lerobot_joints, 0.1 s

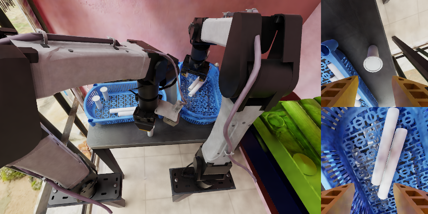R joints -2 103 80 -52 8 26, 391 -220 71, 26 -15 -95, -49 -87 0, 50. L joints -48 91 67 -68 2 62, 178 -16 63, -4 0 -100, -95 32 4, 42. Camera -88 -10 494, 60 -9 -80, -9 -99 5
{"right_j1.pos": -2.2, "right_j2.pos": 102.6, "right_j3.pos": 79.8, "right_j4.pos": -51.6, "right_j5.pos": 8.3, "right_j6.pos": 26.2, "right_grip.pos": 53, "left_j1.pos": -47.5, "left_j2.pos": 91.0, "left_j3.pos": 67.4, "left_j4.pos": -67.9, "left_j5.pos": 2.4, "left_j6.pos": 61.6, "left_grip.pos": 45}

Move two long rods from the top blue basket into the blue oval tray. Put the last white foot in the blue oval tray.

{"right_j1.pos": -4.1, "right_j2.pos": 103.6, "right_j3.pos": 84.8, "right_j4.pos": -53.7, "right_j5.pos": 14.4, "right_j6.pos": 37.0, "right_grip.pos": 52, "left_j1.pos": -48.8, "left_j2.pos": 91.0, "left_j3.pos": 69.3, "left_j4.pos": -68.8, "left_j5.pos": 0.4, "left_j6.pos": 60.2, "left_grip.pos": 45}
